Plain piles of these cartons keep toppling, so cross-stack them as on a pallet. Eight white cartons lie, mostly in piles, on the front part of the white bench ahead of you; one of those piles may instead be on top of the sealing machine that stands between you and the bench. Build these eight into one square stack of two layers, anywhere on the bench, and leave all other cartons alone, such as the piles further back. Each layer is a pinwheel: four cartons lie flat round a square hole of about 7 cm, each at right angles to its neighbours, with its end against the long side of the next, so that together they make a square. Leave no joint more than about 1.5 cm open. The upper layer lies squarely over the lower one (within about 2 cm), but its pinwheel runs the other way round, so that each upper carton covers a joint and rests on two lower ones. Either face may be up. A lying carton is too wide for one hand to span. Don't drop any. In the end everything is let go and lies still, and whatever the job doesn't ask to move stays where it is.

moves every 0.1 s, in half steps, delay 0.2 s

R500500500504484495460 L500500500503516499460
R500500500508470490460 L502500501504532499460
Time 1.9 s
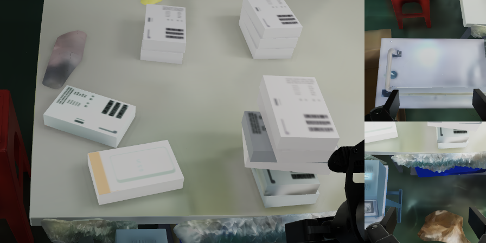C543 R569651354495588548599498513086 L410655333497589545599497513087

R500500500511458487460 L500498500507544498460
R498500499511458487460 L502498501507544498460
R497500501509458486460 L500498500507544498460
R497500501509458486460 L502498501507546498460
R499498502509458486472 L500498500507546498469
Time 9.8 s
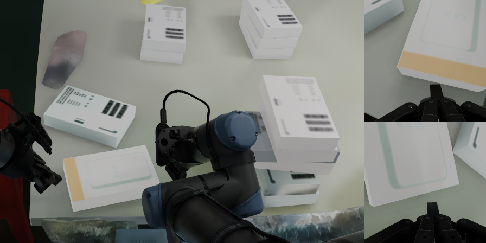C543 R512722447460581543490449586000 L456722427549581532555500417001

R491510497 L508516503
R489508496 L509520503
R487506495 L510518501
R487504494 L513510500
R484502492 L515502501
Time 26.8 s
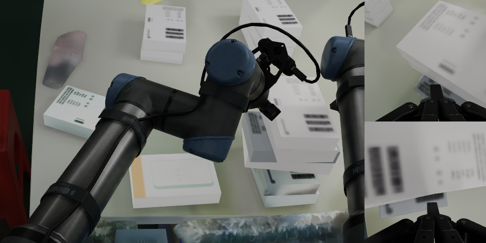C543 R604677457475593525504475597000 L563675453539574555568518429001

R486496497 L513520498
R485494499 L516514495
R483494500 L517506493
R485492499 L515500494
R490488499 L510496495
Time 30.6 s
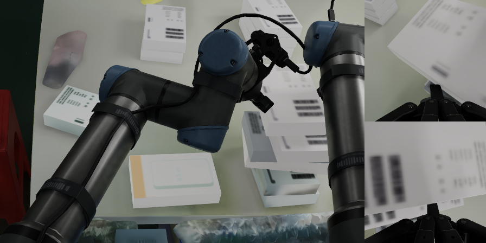C543 R594671461475594525503475597000 L558673456538574556569517430000

R461498514 L482492504
R459496515 L478490507
R459498515 L478490507
R459498515 L480490508501500498500
R459498514500496500500 L478490507
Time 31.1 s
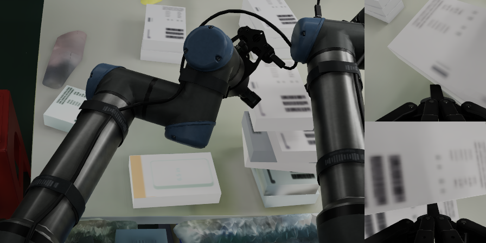C543 R587671464475593525503475597000 L552673459538574556569518430000

R459498515 L478492507
R464496511 L484492505
R464498513 L485492506
R464498513 L484490505500500500500
R459498515 L478490507
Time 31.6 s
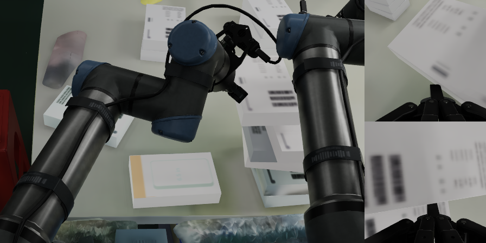C543 R581671466475594525501475597000 L546673462537573557570518431000

R459498514 L478492507
R459498514499496502500 L478492509
R459496515 L480492508501500498500
R459496515 L480494508
R464496511 L483494507
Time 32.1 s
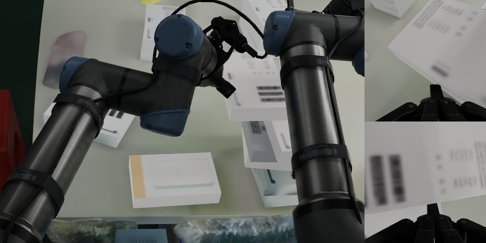C543 R575671470474594524500475597000 L539673465537574557570518431000

R464498511 L485494506
R462500512 L483496507501500498500
R459500514 L480496508
R462504512500498500500 L482502509
R464508513 L483504507
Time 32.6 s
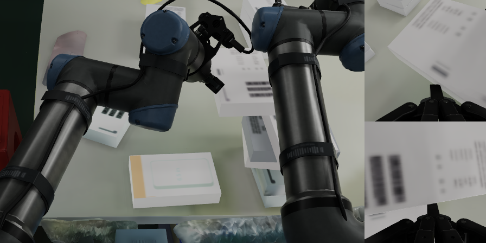C543 R568672473474594524500475597000 L533673468536574557571517432000

R464512511 L485508506500500500500
R464514511 L485514506
R467514510502496501500 L487514508
R464520511 L485520507
R464518511 L485520507
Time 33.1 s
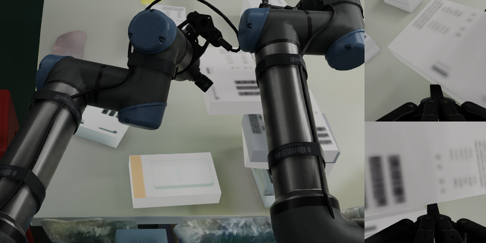C543 R563674476474594524500475597000 L528675470536574557572518433000

R464516511 L485520507501500498500
R464518511 L485518507
R464518511 L487520506
R470516509 L490518505
R472518507 L492520504
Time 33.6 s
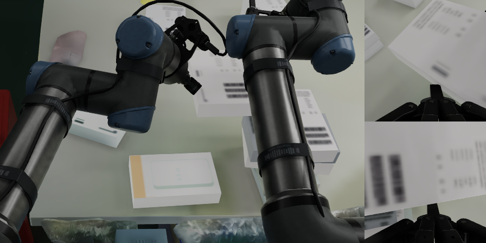C543 R558679478474593524499475597000 L522680472536573558572518433000

R472520507 L492522504
R472526507 L492528504500500500500
R475522506 L494524504
R475524506499496502500 L495526502
R473524505 L492526504
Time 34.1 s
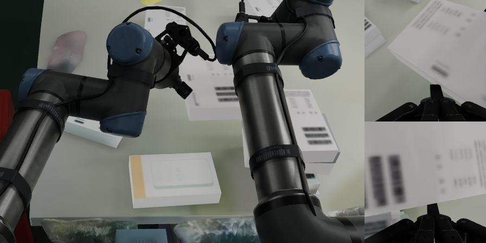C543 R554684480474594524499475597000 L519685474535573558573518434000

R472528507 L494528504
R473526505 L494528504
R475526506 L494528504
R475528506 L495530502
R474526508 L494528504500500500500
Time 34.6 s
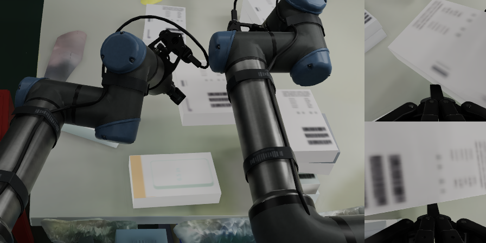C543 R551691481473593524498475597000 L516691475535573558573518434000

R477522505 L496524501
R475522504 L495524502
R475524504 L495524502
R475526506 L494528504
R475528506 L494528504
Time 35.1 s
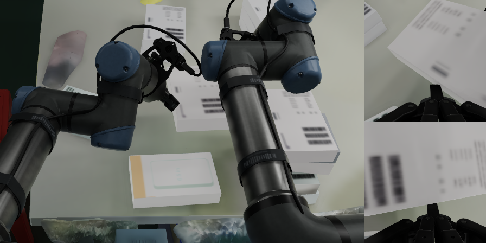C543 R548696483473593524498475597000 L513697477534573558573518434000

R475528506 L494528504
R475528506 L494528504501500498500
R475528506 L495528502
R475524504500498500500 L495524502
R475524504 L497524503
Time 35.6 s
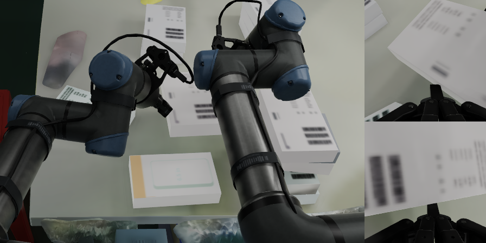C543 R545703485473593524497475597000 L510704478534573559573518435000

R477524505 L497526503
R475528506 L495528502
R477526505 L496526501
R480528504 L499528502
R482530502 L502530501
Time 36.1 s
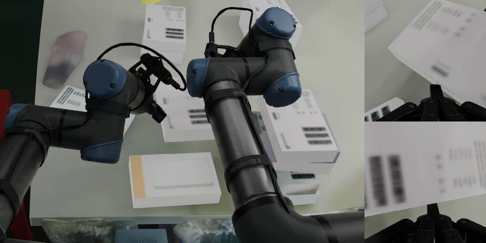C543 R542709486473593524497475597000 L507709479534573559574518435000

R483532500 L502532501
R483530500 L503532499
R483530500 L503532499
R482526502500496500500 L503526499500500500500
R486526497 L506526496
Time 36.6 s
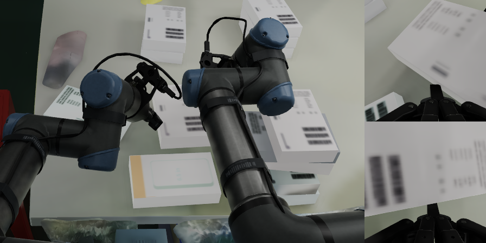C543 R540716487473593524497475597000 L505716480534573559574518435000

R487526494 L507526492
R490526486 L509530486
R491516484 L510526482
R491512489 L511522487
R491508497 L511516491
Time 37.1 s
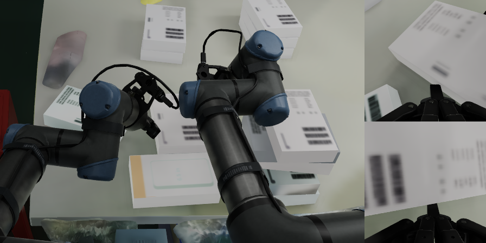C543 R540723485474594523496475597000 L505723478534573559574518435000

R497502501 L503506499
R506504502 L494510498
R510494501 L491498497
R514482503 L486486497
R509468503 L491472497
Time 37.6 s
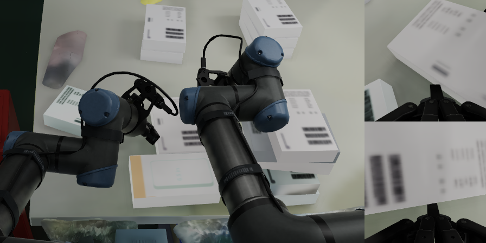C543 R541725485473594523495475597000 L504725478535573559573518435001

R506462502 L494462498
R501460503 L498460499
R502460501 L498458499
R502456501 L498458499
R504456501 L496460499
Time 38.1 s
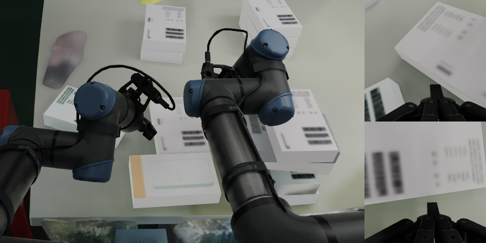C543 R542719485473594523495475597000 L503720477535573559573518435001

R504454501 L496460501
R503458503 L496460499
R500474500 L498472499
R500482500 L500484500
R500494500 L500492500
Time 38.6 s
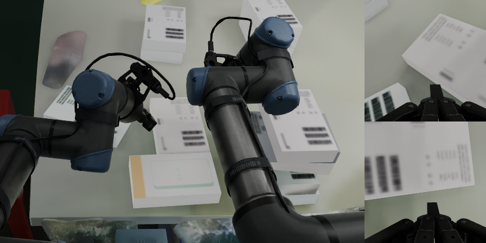C543 R543712485473594523495475597000 L502713477535573559573518435001

R500492500 L500494500
R499490502
R500494500 L501496498
R500494500 L501496498
R500496500
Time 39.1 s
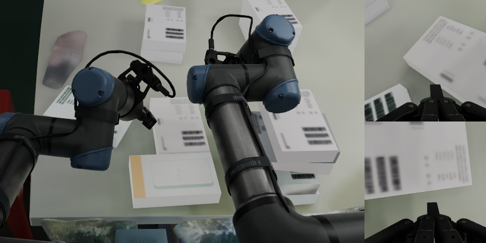C543 R543711485473594523495475597000 L502712477535573559573518435001

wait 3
L497500501
L489500507501504503500
L474502514504510508500
L457504521506516513500
L444512527507520515500
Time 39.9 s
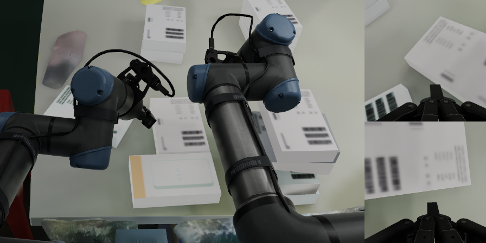C543 R543711485473593523495475597000 L500711478535573559572520433001

L432510532509524518500
L423510535510528520500
L414512534511530523500
L407512536513532524500
L402512534514534526500
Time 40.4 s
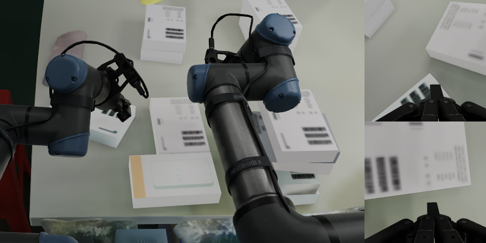C543 R543711485473593523495475597000 L485712485535574558554535423001

L398512533514534526500
L395512529514534526500
L395512527515534524500
L397510524515534524500
L402512519514532522500
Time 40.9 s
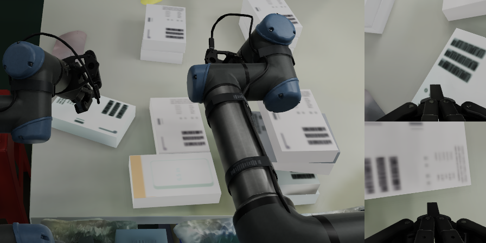C543 R543711485473593523495475597000 L462712492536574557523552418001

L410510516514530520500
L418510512513526517500
L429508509511522517500
L440508507508518513500
L456508506505514510500
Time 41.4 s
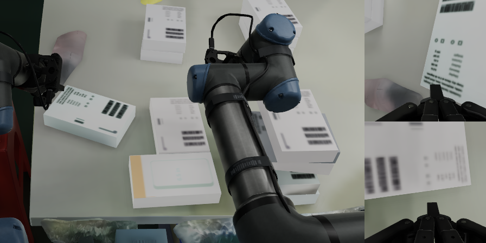C543 R543711485473593523495475597000 L443713495537573557496563422001

L472510503502508505500
L489508502
L496508501
L500506500
L500508500
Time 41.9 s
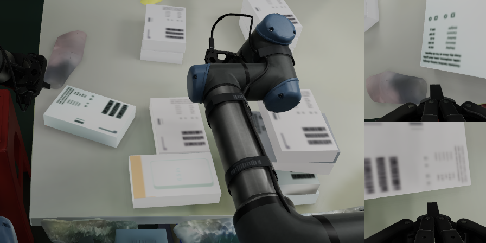C543 R543711485473593523495475597000 L437713496537573557488565425001

L500508500
L500504500
L500504500
L500504500
hold
hold
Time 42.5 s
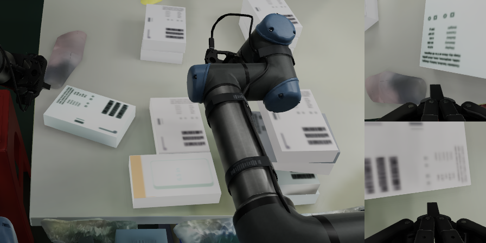C543 R543711485473593523495475597000 L437714496537573557488564425001

R494502500500504500500
R474506502503510499500
R446512505505518498500
R416518503507526498500
R398520501511534499500
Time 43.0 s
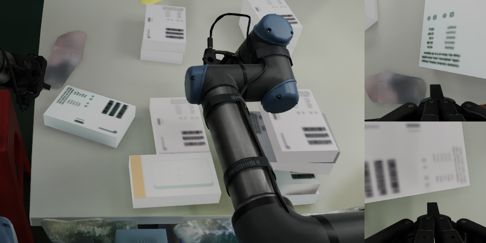C543 R539711486475593526500473596000 L437714496537573557488564424001

R386520494514540503500
R380518486517544506500
R379514477518546510500
R384510469519544513500
R395504466518540515500
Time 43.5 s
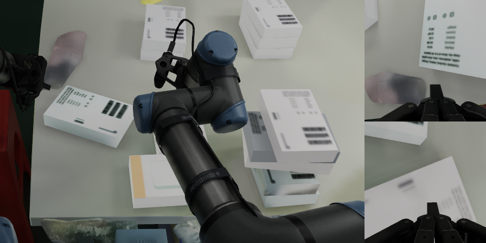C543 R514715484483589543530464588000 L437714496537573557488564424001

R413502464516534514500
R435500469513526513500
R459502477508516509500
R482502492504506506500
R494502498
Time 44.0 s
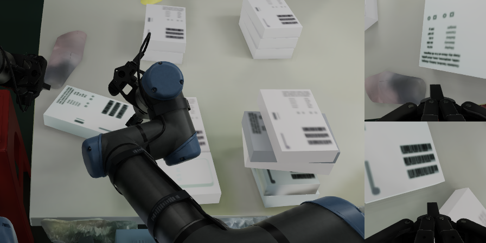C543 R496715477486581556554459573000 L437714496537573557488564424001

hold
R499504497
R499504497
hold
hold
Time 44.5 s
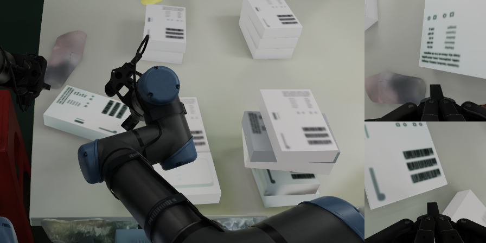C543 R496715477486581557555459572000 L437714496537573557488564424001

hold
R498510499 L500512500
R498520499 L503524499
R497530501 L503534499
R498538499 L505536498
R498530499 L503528499
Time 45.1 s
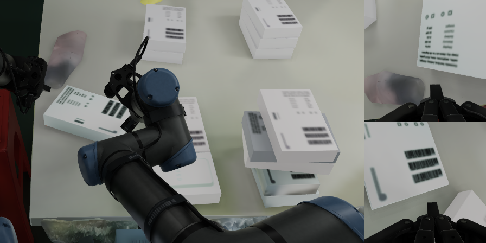C543 R495717477486581557555458572000 L437717496537573557488565425001

R498522499 L505518498
R497516501 L504512499
R497518501 L507512498
R497516503 L507512498
R495516502 L510512497
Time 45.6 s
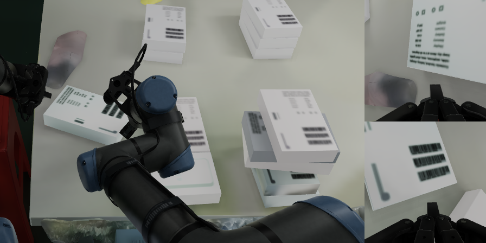C543 R495721477486581557555458572000 L437721496537573557488565425001

R495516502 L509510499
R490516503 L512506496
R487518506 L515504494
R484512505 L519502494
R484508503 L522492499
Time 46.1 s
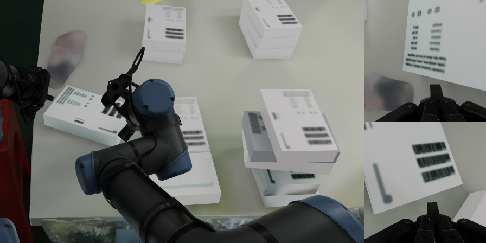C543 R493724477486581557555459572000 L439724495538574556488564424001

R487504500 L520492498
R492500499 L513490498
R492496499 L513486498
R492484499 L513474498
R492474499 L513462498
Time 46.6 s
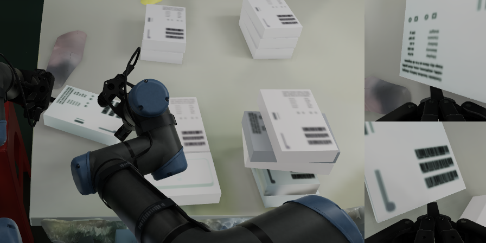C543 R492724478486581557555458572000 L440724495537574557488564424001

R492464499 L513454498
R492464499 L513458500
R492474499 L513470500
R492486499 L513482500
R492494499 L513490498
